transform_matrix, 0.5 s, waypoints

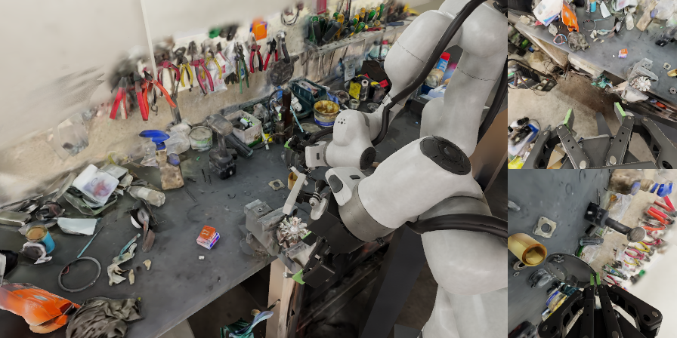R 484 -285 186, 75 -52 -40, 60 29 75, 6. L 346 356 397, 48 -2 -88, -2 -100 2, 88. Camera 324 808 997, 20 -74 -64, -96 -27 1
right matrix: 0.279 0.597 0.752 0.484 0.802 0.286 -0.524 -0.285 -0.528 0.749 -0.399 0.186; gripper: 0.006
left matrix: 0.877 -0.021 0.480 0.346 -0.011 -1.000 -0.024 0.356 0.480 0.015 -0.877 0.397; gripper: 0.088

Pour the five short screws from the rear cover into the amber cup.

right matrix: 0.429 0.359 0.829 0.452 0.674 0.485 -0.558 -0.259 -0.602 0.798 -0.034 0.178; gripper: 0.000
